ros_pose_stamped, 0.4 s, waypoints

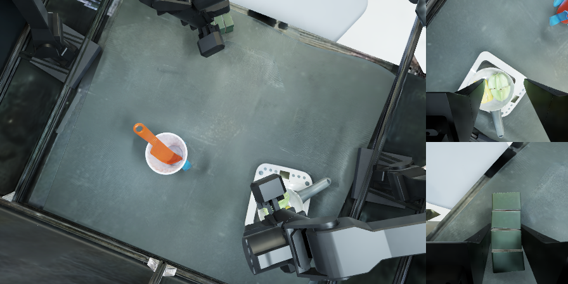R -215 -107 47, -32 35 -88, 77 63 -3, 35. L 195 183 145, 5 -17 -98, -74 -67 8, 57. Camera 136 25 774, -8 -3 -100, -37 93 0
right_pose: {position: {x: -0.2150, y: -0.1068, z: 0.0468}, orientation: {x: -0.418, y: -0.875, z: -0.092, w: 0.227}}
right_gripper: {position: 0.0352}
left_pose: {position: {x: 0.1953, y: 0.1825, z: 0.1452}, orientation: {x: 0.911, y: -0.403, z: 0.056, w: 0.067}}
left_gripper: {position: 0.0572}

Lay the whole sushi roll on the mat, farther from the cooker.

right_pose: {position: {x: -0.2442, y: -0.1421, z: 0.0384}, orientation: {x: -0.339, y: -0.910, z: -0.062, w: 0.230}}
right_gripper: {position: 0.0315}
left_pose: {position: {x: 0.1952, y: 0.1824, z: 0.1452}, orientation: {x: 0.911, y: -0.403, z: 0.056, w: 0.068}}
left_gripper: {position: 0.0580}
